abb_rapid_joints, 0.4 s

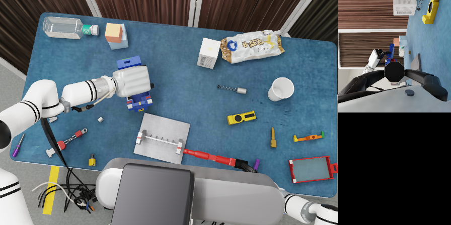R joints 32 -51 1 -108 -148 14 -148, 275 -243 103, 73 69 0, 0 1 -100, 28, tips -10 75 129, -8 126 135, -15 88 81, -33 87 76, -52 92 73. L joints -74 -67 6 -73 111 38 -10, 475 126 137, 17 12 -98, 39 -92 -4, 78, tips -8 52 139, -8 146 147, 6 89 89, 23 90 84, 42 97 82. Camera 197 -20 1105, 21 3 -98, 13 -99 0
T_ROB_R: MoveAbsJ [32.3,-50.8,1.3,-108.1,-147.7,14.1,-148.3], vmax, fine, tool0;
T_ROB_R: g_MoveTo 28.1;
T_ROB_R: Set_thumb [-9.6,74.8,129.0];
T_ROB_R: Set_index [-8.5,125.7,135.0];
T_ROB_R: Set_middle [-15.0,88.0,80.8];
T_ROB_R: Set_ring [-32.8,87.3,75.8];
T_ROB_R: Set_little [-51.9,92.3,72.8];
T_ROB_L: MoveAbsJ [-74.3,-67.3,6.2,-73.2,111.2,38.5,-10.0], vmax, fine, tool0;
T_ROB_L: g_MoveTo 77.5;
T_ROB_L: Set_thumb [-7.5,52.3,139.0];
T_ROB_L: Set_index [-7.7,146.0,147.3];
T_ROB_L: Set_middle [5.6,88.9,88.8];
T_ROB_L: Set_ring [23.4,89.9,84.1];
T_ROB_L: Set_little [41.9,96.8,81.7];

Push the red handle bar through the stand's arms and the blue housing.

T_ROB_R: g_MoveTo 0.0;
T_ROB_R: Set_thumb [-9.6,74.6,129.1];
T_ROB_R: Set_index [-8.4,125.1,134.8];
T_ROB_L: MoveAbsJ [-76.1,-66.4,5.3,-78.7,114.0,40.4,-5.2], vmax, fine, tool0;
T_ROB_L: g_MoveTo 32.5;
T_ROB_L: Set_thumb [-7.6,52.1,139.0];
T_ROB_L: Set_index [-7.6,145.6,147.3];
